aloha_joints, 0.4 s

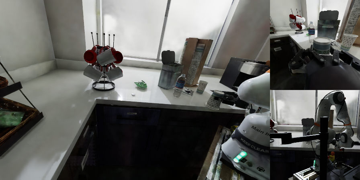R joints -79 8 -22 -160 72 89 12, 266 201 85, -12 99 -11, 99 12 -3, 71. Camera -655 160 392, 68 60 -42, 70 -71 11
[-1.380, 0.139, -0.384, -2.792, 1.252, 1.558, 0.209, 0.80]

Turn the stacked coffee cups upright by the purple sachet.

[-1.382, 0.227, -0.372, -2.759, 1.266, 1.542, 0.156, 0.80]
